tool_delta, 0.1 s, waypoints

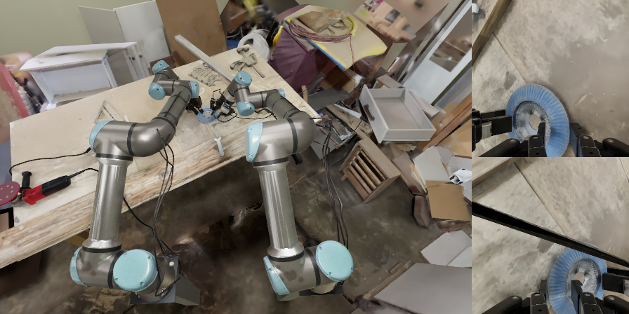R -126 1013 940, -49 86 11, -84 -50 19, 32. L -220 1013 961, 49 87 -11, -85 50 19, 32. Camera 1034, -1 84 55, 100 2 0

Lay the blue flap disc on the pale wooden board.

R500508487501500501501 L500490483499500500501
